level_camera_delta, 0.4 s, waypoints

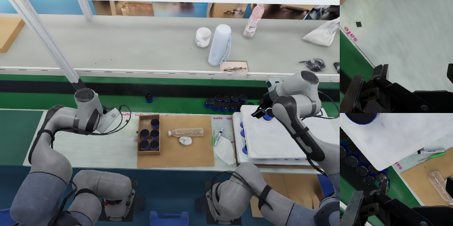R 473 887 496, -16 98 13, -54 2 -84, 87. L -384 935 433, -18 98 10, -52 0 -86, 88. Camera 1218, 1 88 47, 100 -1 0

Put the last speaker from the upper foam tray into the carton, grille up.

R626511510498509501501 L500500500500500500499
